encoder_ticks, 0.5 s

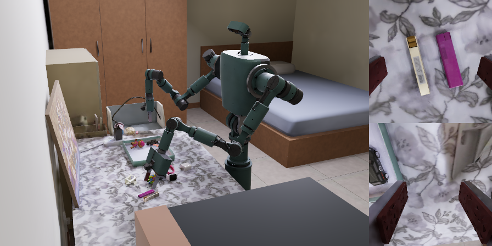R joints 141 -82 61 89 35 -129 -130, 420 -378 135, 0 -1 -100, -22 -98 1, 43. L joints -121 -94 126 -81 2 91 -42, 600 287 73, 40 6 -92, 12 -99 -1, 76. Camera 949 1675 872, -32 -88 -34, -94 35 0
3654,1118,2741,3061,2451,583,568,43,675,979,3482,1128,2066,3082,1566,76

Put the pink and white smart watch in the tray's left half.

3654,1118,2741,3061,2451,583,568,43,827,1095,3633,798,2003,3024,1887,76
